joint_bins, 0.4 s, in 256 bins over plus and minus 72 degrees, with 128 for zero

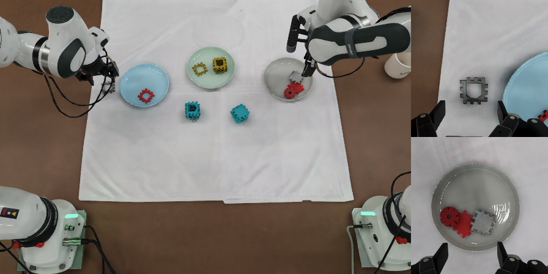R joints 3 16 19 -126 -9 140 -46, 508 -317 112, -1 -1 -100, 97 -25 -1, 70. L joints -9 17 -5 -137 6 154 -26, 494 412 62, 3 1 -100, 14 -99 -1, 75. Camera -86 26 1031, 34 1 -94, -1 -100 -2

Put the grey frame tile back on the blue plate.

128 128 128 128 128 128 128 200 128 128 128 128 128 128 128 216
